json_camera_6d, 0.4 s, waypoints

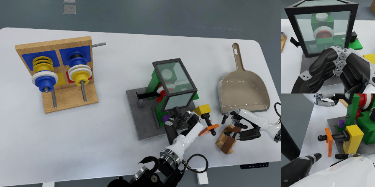R 295 121 734, -94 22 25, -9 -89 46, 29, tips -33 99 196, -38 152 215, -44 110 161, -64 116 153, -85 122 146. L 115 71 678, -21 -52 83, 97 -4 22, 0, tips 40 119 192, 43 156 203, 46 120 151, 68 124 144, 89 128 137. Camera 762, 18 -40 -90
{"right": {"position": [0.295, 0.121, 0.734], "rotation": [-0.325, -0.408, -0.853, -0.086, -0.886, 0.456], "gripper": 0.029, "thumb": [-0.033, 0.099, 0.196], "index": [-0.038, 0.152, 0.215], "middle": [-0.044, 0.110, 0.161], "ring": [-0.064, 0.116, 0.153], "little": [-0.085, 0.122, 0.146]}, "left": {"position": [0.115, 0.071, 0.678], "rotation": [0.078, -0.855, -0.513, 0.974, -0.044, 0.222], "gripper": 0.000, "thumb": [0.040, 0.119, 0.192], "index": [0.043, 0.156, 0.203], "middle": [0.046, 0.120, 0.151], "ring": [0.068, 0.124, 0.144], "little": [0.089, 0.128, 0.137]}}

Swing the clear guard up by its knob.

{"right": {"position": [0.295, 0.121, 0.734], "rotation": [-0.325, -0.407, -0.853, -0.087, -0.886, 0.456], "gripper": 0.033, "thumb": [-0.033, 0.100, 0.196], "index": [-0.038, 0.152, 0.215], "middle": [-0.044, 0.110, 0.161], "ring": [-0.064, 0.116, 0.153], "little": [-0.085, 0.122, 0.146]}, "left": {"position": [0.122, 0.065, 0.653], "rotation": [0.083, -0.823, -0.563, 0.977, -0.044, 0.208], "gripper": 0.000, "thumb": [0.040, 0.119, 0.192], "index": [0.043, 0.155, 0.203], "middle": [0.046, 0.120, 0.151], "ring": [0.068, 0.124, 0.144], "little": [0.089, 0.128, 0.137]}}
